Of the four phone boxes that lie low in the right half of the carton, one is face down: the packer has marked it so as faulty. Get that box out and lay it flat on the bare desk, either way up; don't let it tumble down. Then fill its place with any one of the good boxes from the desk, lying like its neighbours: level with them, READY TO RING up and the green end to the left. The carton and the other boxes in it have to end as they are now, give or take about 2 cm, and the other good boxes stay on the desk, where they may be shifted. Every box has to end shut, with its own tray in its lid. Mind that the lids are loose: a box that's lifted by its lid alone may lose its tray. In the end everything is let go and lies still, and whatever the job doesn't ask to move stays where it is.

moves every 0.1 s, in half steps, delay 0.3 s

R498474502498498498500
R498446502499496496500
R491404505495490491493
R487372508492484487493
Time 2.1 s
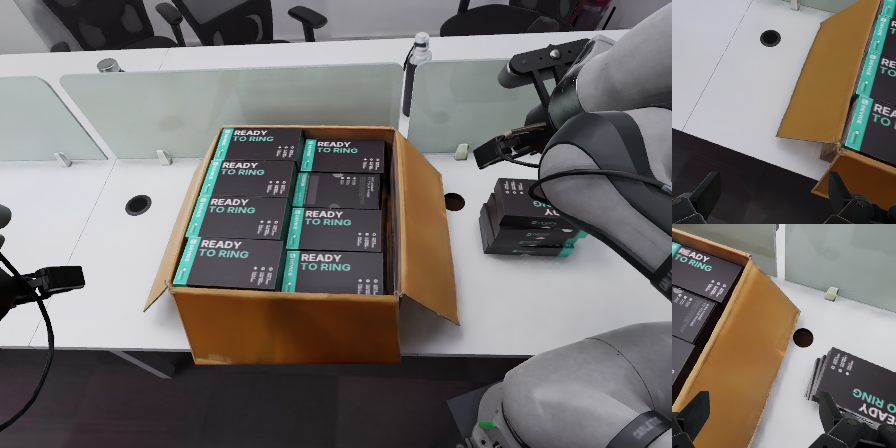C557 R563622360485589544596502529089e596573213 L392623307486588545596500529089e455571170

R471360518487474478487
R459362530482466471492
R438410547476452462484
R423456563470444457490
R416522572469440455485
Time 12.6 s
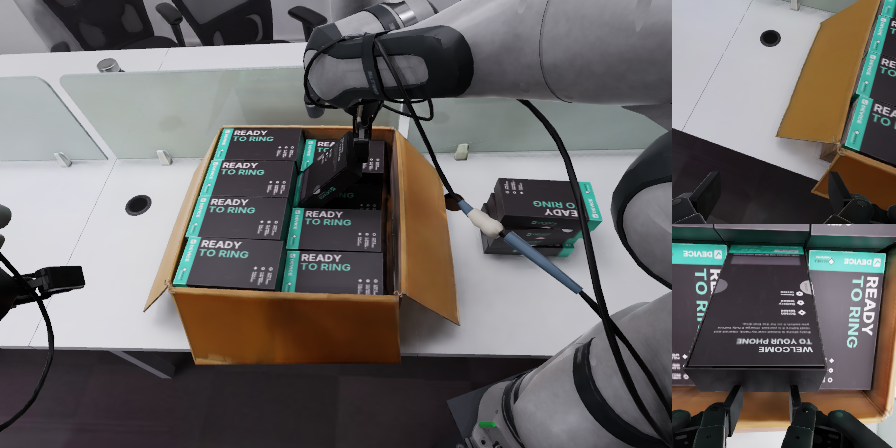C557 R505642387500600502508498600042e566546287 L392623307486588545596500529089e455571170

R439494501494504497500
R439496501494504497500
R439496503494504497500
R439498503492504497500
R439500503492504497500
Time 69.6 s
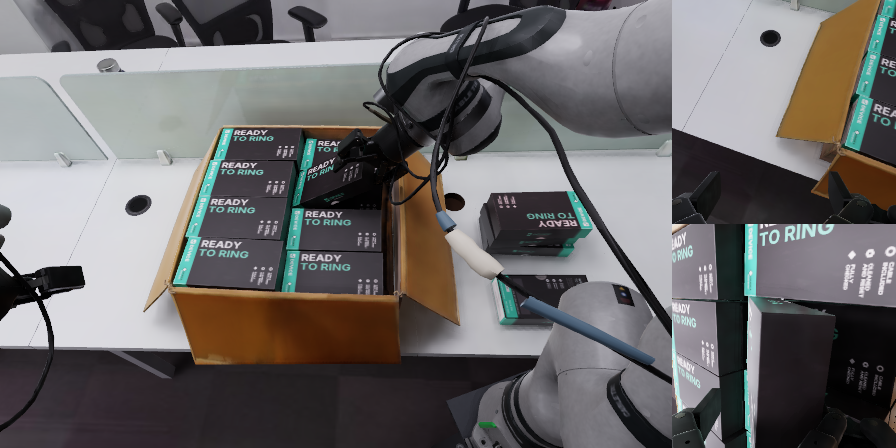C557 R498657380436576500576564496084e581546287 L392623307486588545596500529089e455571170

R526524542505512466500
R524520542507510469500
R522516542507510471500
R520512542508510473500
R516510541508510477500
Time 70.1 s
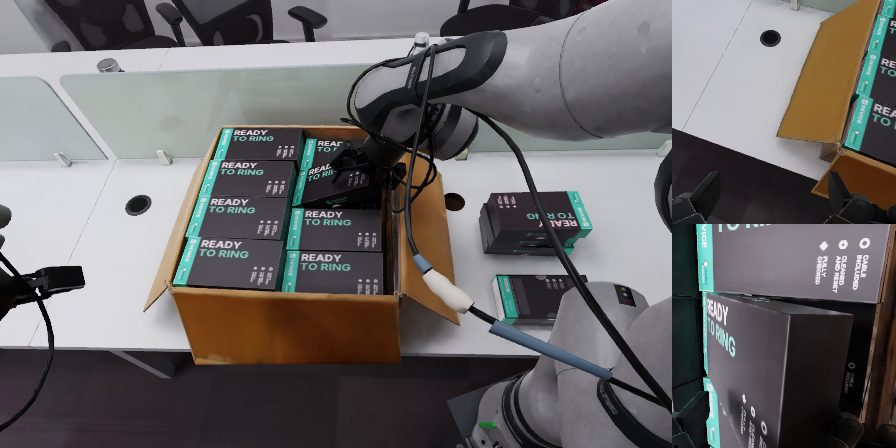C557 R500666379453588498588547495089e573546289 L392623307486588545596500529089e455571170

R516502539509510481500
R514494539508510487500
R516490537508510489500
R521492536508510489500
R525490536508510489500
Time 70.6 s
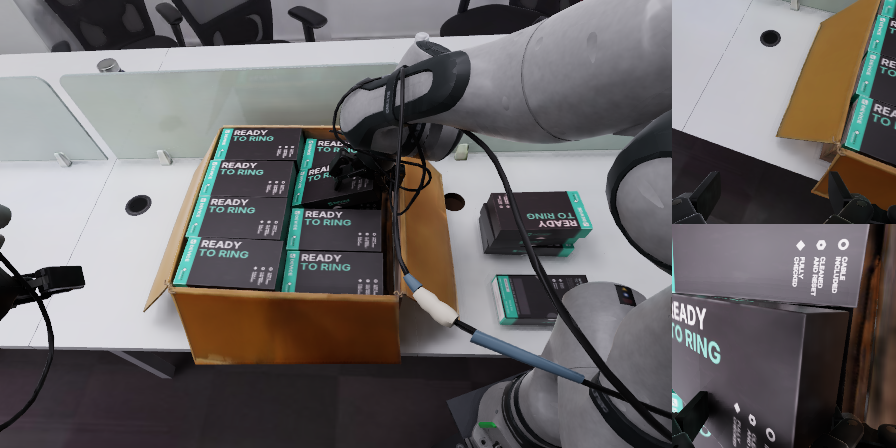C557 R501670380464593498593536495089e568546290 L392623307486588545596500529089e455571170

R529490535508510489500
R533488534508510489500
R537484534507510491500
R536486532507510491500
R536488532505510493500
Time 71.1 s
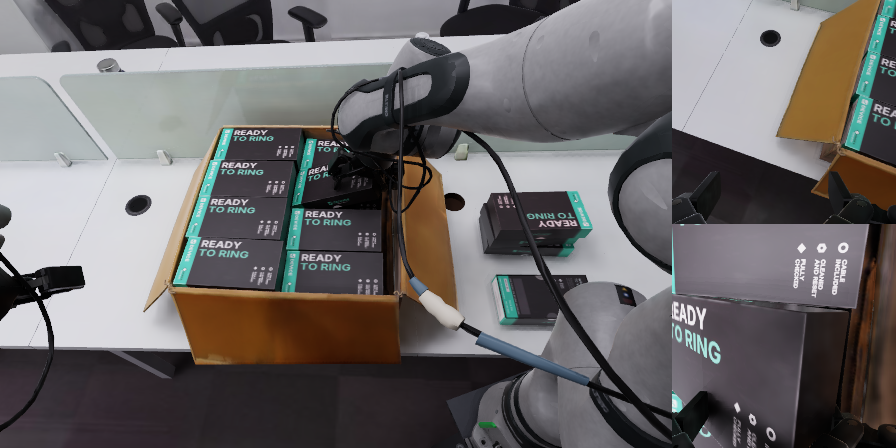C557 R502669380467594498594533495089e568546290 L392623307486588545596500529089e455571170

R534490530505510495500
R534490530505510495500
R534490530505510495500
R532490529505510495500
R532490529505510495500
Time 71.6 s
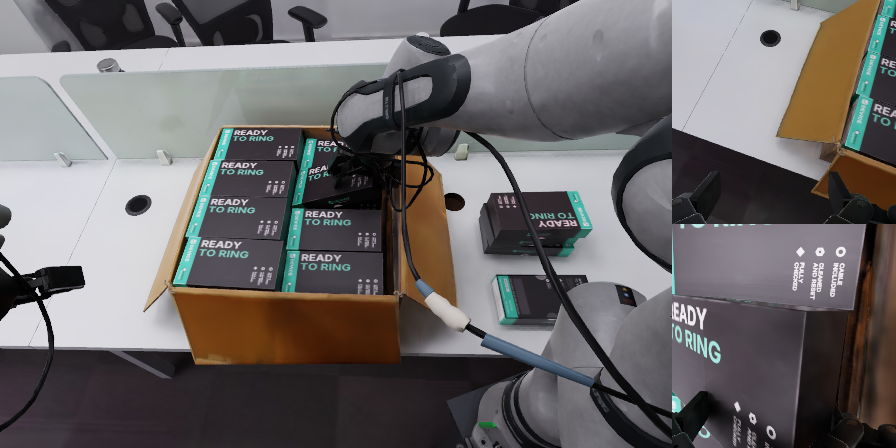C557 R502669381468595499595532495089e569546289 L392623307486588545596500529089e455571170

R532490529505510495500
R530490529505510495500
R513488520506506499500
R493486509
R479486503503498505500
R479486503505498505500
R481486503505498505500
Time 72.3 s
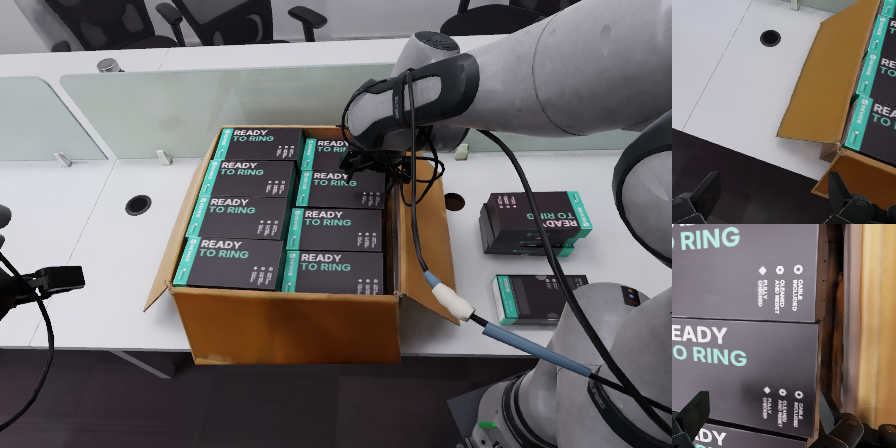C557 R509669384472596501596528491089e569546290 L392623307486588545596500529089e455571170

R481486503505498505500
R481486503505498505500
R481486503505498505500
R479486503505498505500
R481486503503498505500
R486488500
R492490499
R494494499
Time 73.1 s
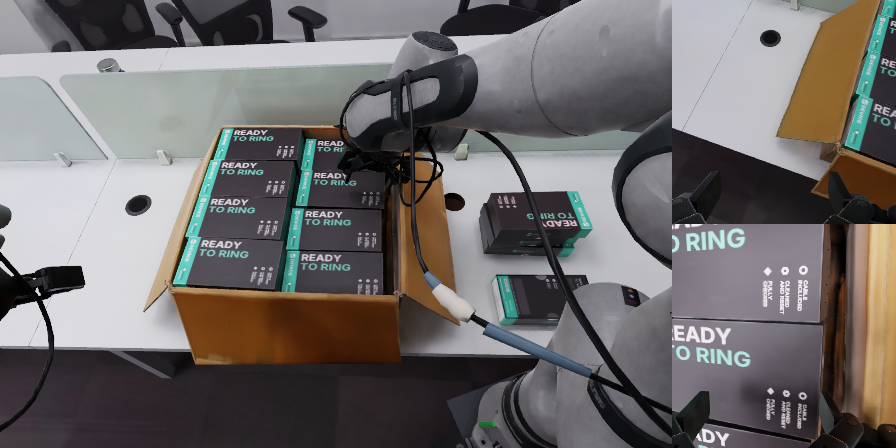C557 R507669385472596502596528492089e569546290 L392623307486588545596500529089e455571170

R496494497
R496494497
R496494497
R496494497
R496494497
R496496497
R496498497
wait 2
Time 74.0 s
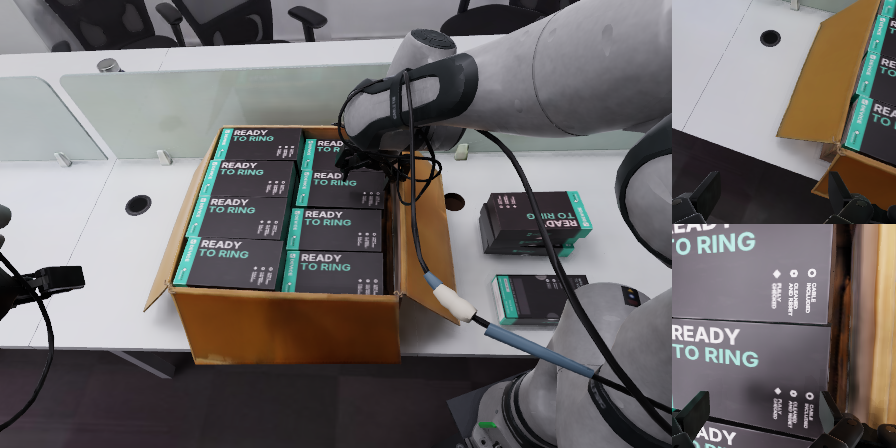C557 R506668385471596503595529492089e569546289 L392623307486588545596500529089e455571170

hold
hold
hold
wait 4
R496478497499500494500
R494452499500500488500
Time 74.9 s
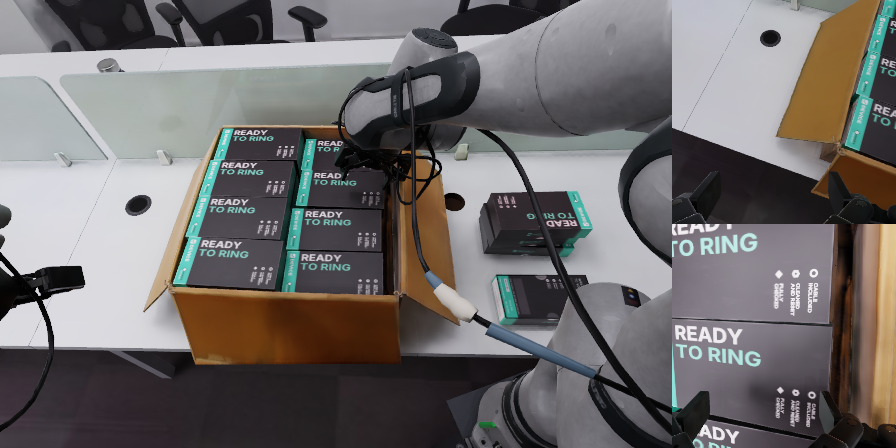C557 R506667385470595502595530492089e570546289 L392623307486588545596500529089e455571170

R490418500497500477500
R486390502496500471500
R487372508495502465500
R492368513496504459500
R499384518498506459500
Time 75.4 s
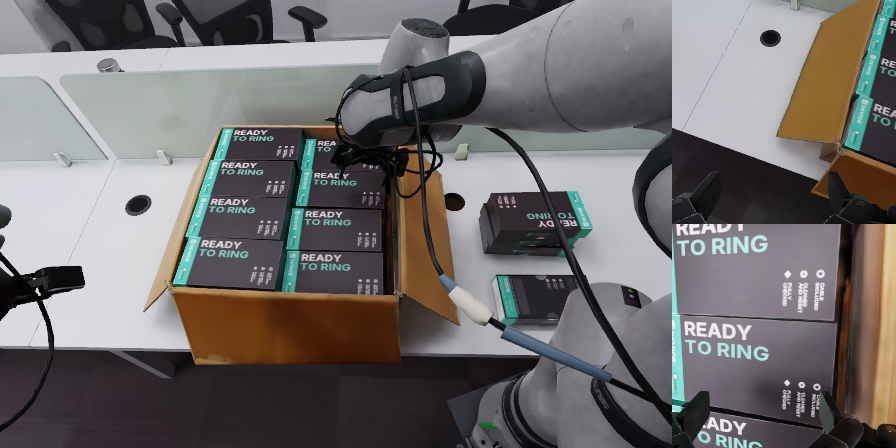C557 R504660384476597501597524493089e571546288 L392623307486588545596500529089e455571170

R503402521500506462500
R509440520501506470500
R513472520502506476500
R515494521501506482500
R517504519500506484500
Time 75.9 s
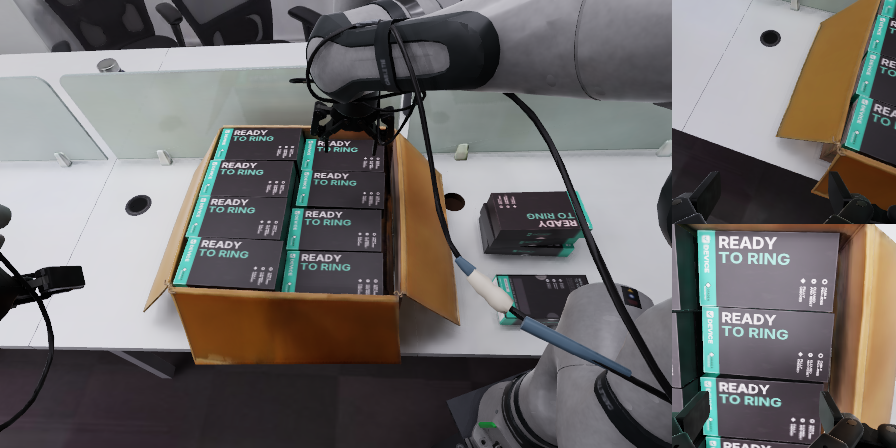C557 R500638383492600499600508494089e572545287 L392623307486588545596500529089e455571170

R518502517502506486500
R518500517502506486500
R516498517502506486500
R516498517502506486500
R516498515502506486500
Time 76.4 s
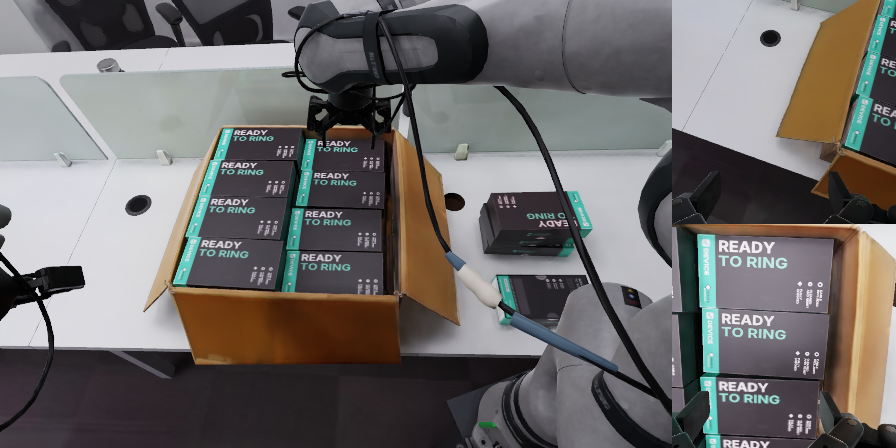C557 R500638384494600499600505494089e570546287 L392623307486588545596500529089e455571170

R518498515502506488500
R518498515502506488500
R516498515502506488500
R516498515502506488500
R516498515502506488500
R516498515502504488500
R516498515502504488500
R514498514502504490500
R512498512502504490500
R513498510502504490500
R513498510502504490500
R513498510501504492500
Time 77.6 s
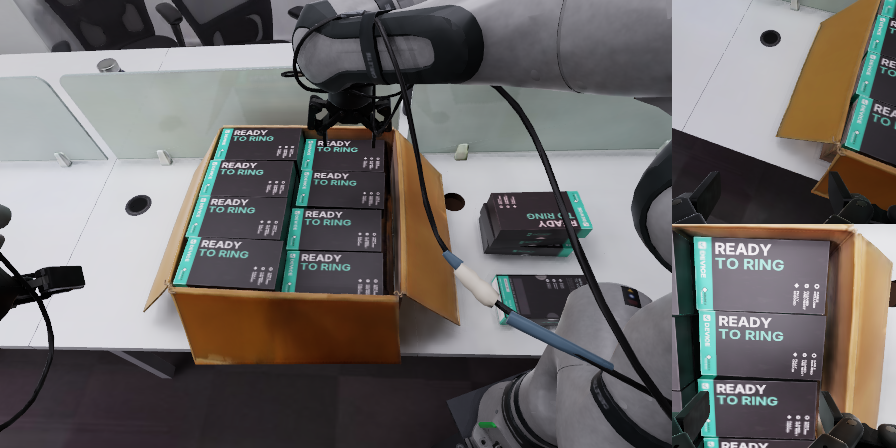C557 R500638385496600499600504493089e569546288 L392623307486588545596500529089e455571170

R511498510501504492500
R511498510501504492500
R511498510501504492500
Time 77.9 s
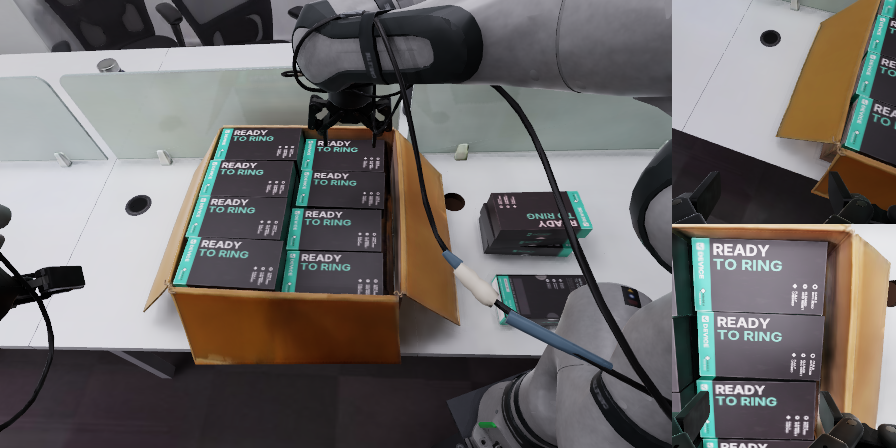C557 R501638385497600499600503493089e569546288 L392623307486588545596500529089e455571170

done
